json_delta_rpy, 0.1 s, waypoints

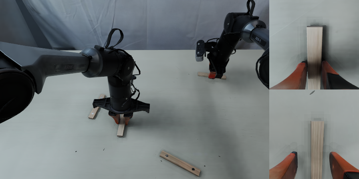R 541 -302 34, 18 0 -98, 95 -24 18, 39. L 324 40 16, -2 1 -100, -12 -99 -1, 16. Camera -12 -2 497, 70 1 -71, 0 -100 -1

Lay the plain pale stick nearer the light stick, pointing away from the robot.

{"right": {"position": {"x": -1.9, "y": 0.7, "z": -1.5}, "rotation": {"roll": -0.4, "pitch": 0.9, "yaw": 0.7}, "grip": 0.38}, "left": {"position": {"x": 2.5, "y": -0.7, "z": 0.3}, "rotation": {"roll": 0.0, "pitch": -0.6, "yaw": -0.4}, "grip": 0.00}}
